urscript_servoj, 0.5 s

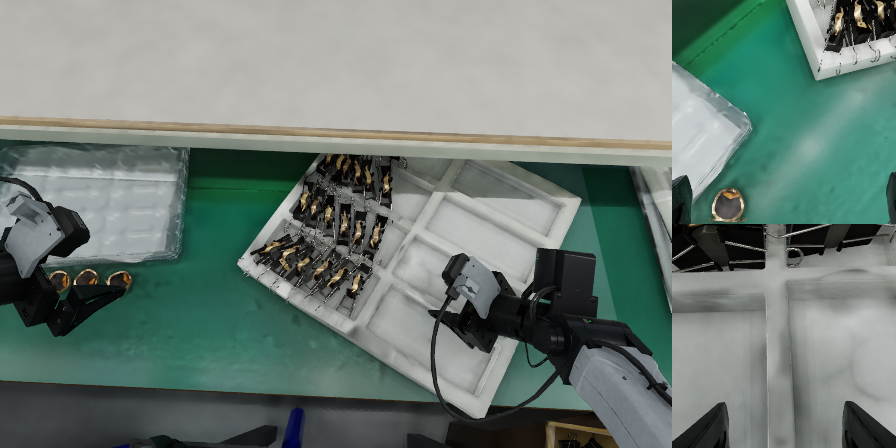R joints -4 77 33 -24 -39 -56, 264 -144 76, 35 61 -71, 86 -51 -2, 55. L joints 47 90 80 -83 39 92, 258 348 206, 43 -47 -77, -71 -70 2, 98. Camera 112 23 708, 40 2 -92, 5 -100 0
servoj([-0.0736, 1.3403, 0.5839, -0.4216, -0.6879, -0.9697]) # right
rq_move(112) # right
servoj([0.8139, 1.5783, 1.3966, -1.4413, 0.6826, 1.6137]) # left
rq_move(2) # left

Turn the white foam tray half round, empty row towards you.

rq_move(114) # right
servoj([0.8153, 1.5584, 1.3971, -1.4495, 0.6890, 1.6126]) # left
rq_move(0) # left
